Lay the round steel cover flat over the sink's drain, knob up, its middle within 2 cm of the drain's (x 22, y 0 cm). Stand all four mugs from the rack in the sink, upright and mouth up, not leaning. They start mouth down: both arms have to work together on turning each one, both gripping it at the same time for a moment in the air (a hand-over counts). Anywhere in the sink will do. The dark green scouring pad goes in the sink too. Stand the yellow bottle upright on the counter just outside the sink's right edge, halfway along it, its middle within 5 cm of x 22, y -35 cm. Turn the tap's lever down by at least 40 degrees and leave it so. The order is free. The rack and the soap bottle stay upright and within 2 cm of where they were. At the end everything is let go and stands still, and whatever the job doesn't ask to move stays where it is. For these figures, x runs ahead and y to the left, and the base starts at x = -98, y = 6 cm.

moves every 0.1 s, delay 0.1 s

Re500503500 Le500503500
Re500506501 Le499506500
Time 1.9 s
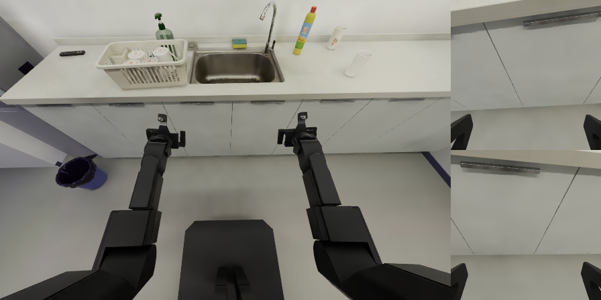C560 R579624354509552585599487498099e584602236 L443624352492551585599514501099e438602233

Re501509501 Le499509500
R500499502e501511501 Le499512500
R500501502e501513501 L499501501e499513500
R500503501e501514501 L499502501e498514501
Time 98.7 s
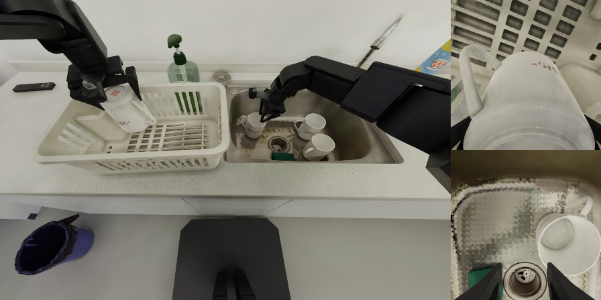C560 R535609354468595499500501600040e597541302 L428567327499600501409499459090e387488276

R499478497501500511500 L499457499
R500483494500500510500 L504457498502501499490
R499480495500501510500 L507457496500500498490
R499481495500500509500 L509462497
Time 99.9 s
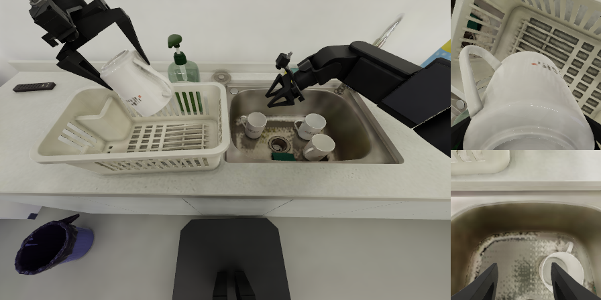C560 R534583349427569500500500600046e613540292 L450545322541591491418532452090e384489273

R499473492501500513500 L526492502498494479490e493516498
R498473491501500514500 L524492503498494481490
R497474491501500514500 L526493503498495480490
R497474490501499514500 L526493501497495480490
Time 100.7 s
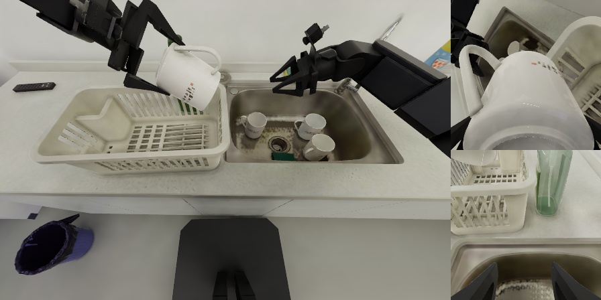C560 R531563343407537500500500600046e619543285 L476543323584555493453564440090e382505276

R491467484501499514500 L528493495497497480490
R492467484501499514500 L530493493498498480490
R492471485501499512500 L528492493498499481490e503529506
R493476485501499510500 L527492491498500484490e505527507
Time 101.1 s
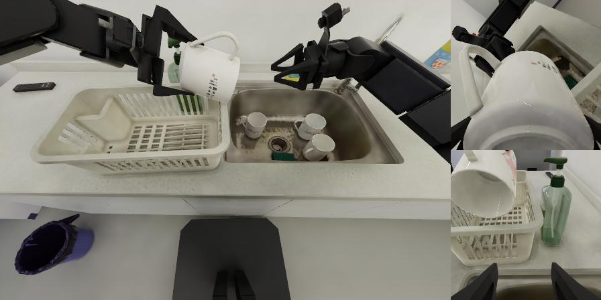C560 R528552338402519500500500600046e621546282 L486543323595530498476571434090e382514277

R494479487501499509500 L525490492498500486490
R497487491501500506500 L515489493500501492490
R498488493501500505500 L512489494501501493490
R498488493501500504500 L512488496501501492490
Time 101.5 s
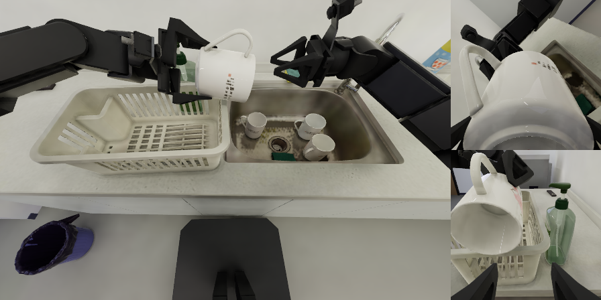C560 R525546335400509500500500600046e621548280 L493543323599517500488572431090e383522280

R498488493501499504500 L514491494500501492490
R498489493500499505500 L513490493500501492490
R498490495500500504500 L511489493500501493490
R498491494500500504500 L510489494501502493490
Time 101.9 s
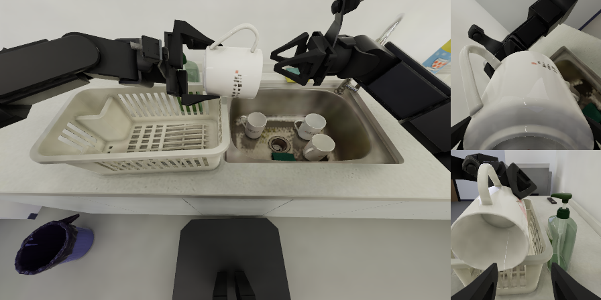C560 R524543334400505500500500600046e621548280 L496543323600509501495571430090e385525281

R498489494501499504500 L511489495501502493490
R499491495500499504500 L510490495501501494490
R499493496 L506490496501501496490
R499495496 L503489495502502497490
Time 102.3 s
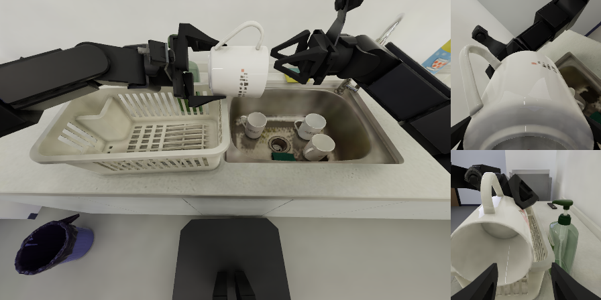C560 R524541333400501500500500600046e621549279 L499543322600504502499571430090e386527282

R499496497 L503488495502502497490
R500496497 L503489496502501498490
R500496498 L503489496502501498490
R500496498 L502492496
